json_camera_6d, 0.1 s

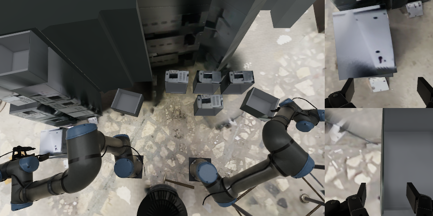R 859 52 1232, -40 2 91, 50 -83 24, 58. L -776 299 1002, -5 -2 100, 100 -3 5, 87. Camera 1376, -4 -30 -95
{"right": {"position": [0.859, 0.052, 1.232], "rotation": [-0.765, -0.554, -0.328, 0.501, -0.832, 0.237], "gripper": 0.058}, "left": {"position": [-0.776, 0.299, 1.002], "rotation": [-0.027, -0.999, -0.026, 0.998, -0.028, 0.049], "gripper": 0.087}}

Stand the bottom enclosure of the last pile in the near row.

{"right": {"position": [0.840, 0.054, 1.277], "rotation": [-0.762, -0.558, -0.329, 0.503, -0.830, 0.242], "gripper": 0.056}, "left": {"position": [-0.776, 0.299, 1.002], "rotation": [-0.027, -0.999, -0.026, 0.998, -0.028, 0.048], "gripper": 0.087}}
